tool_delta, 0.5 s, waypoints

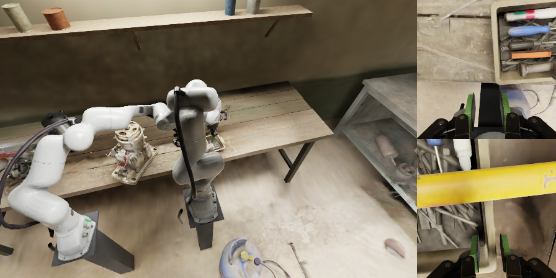R 31 1112 1002, -3 100 2, -32 -3 95, 30. L -153 1007 801, 1 100 0, 95 -1 32, 35. Camera 1154, 0 76 66, 100 0 0

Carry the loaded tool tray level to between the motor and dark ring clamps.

R493499504503505496499 L507518533501501497501
